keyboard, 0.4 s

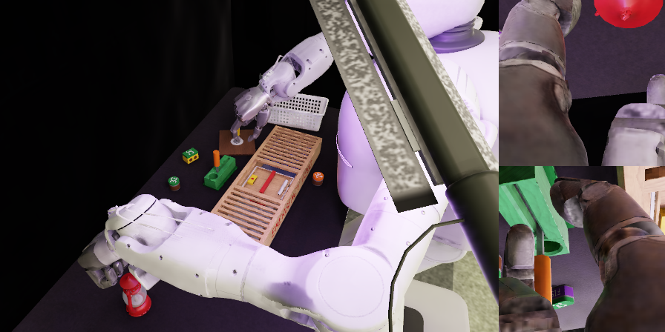R -12 705 937, -17 98 -10, 98 18 9, 21, tips -45 -80 198, -44 -109 198, -26 -77 96, -5 -81 91, 14 -87 80. L -250 656 425, 3 100 3, -100 3 -2, 59, tips -49 61 200, -48 131 199, -22 72 103, -2 75 100, 16 82 88. Camera 804, 0 66 75, 100 -1 0

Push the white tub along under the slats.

R> d62 f3 s77 k15 e16 l4 x1 L> z2
